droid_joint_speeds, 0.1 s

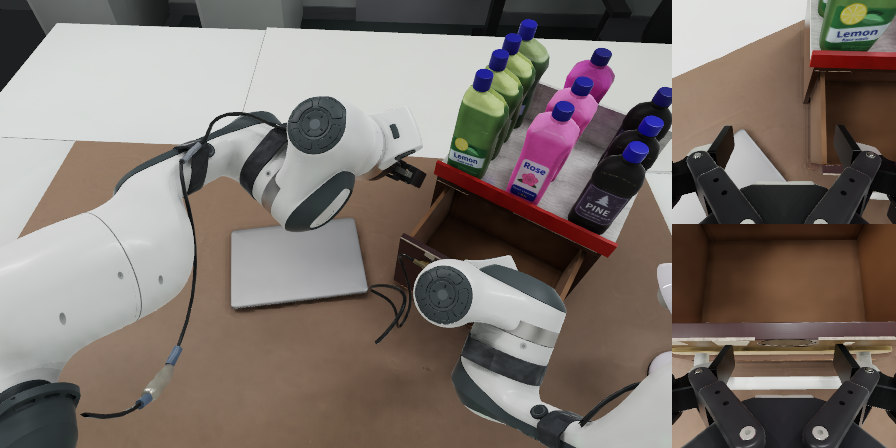R joints 28 -19 6 -146 -46 134 99, 439 -214 162, 51 -31 -80, -52 -85 0, 88. L joints -71 8 29 -104 8 151 -16, 591 -52 312, 57 -30 -77, -48 -87 -1, 88. Camera -4 -7 924, 60 6 -80, 8 -100 -1

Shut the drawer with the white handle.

[-0.10, 0.15, -0.14, 0.14, -0.09, 0.13, -0.13, 0.00, 0.12, -0.36, 0.02, -0.26, -0.47, -0.22, 0.67, 0.00]
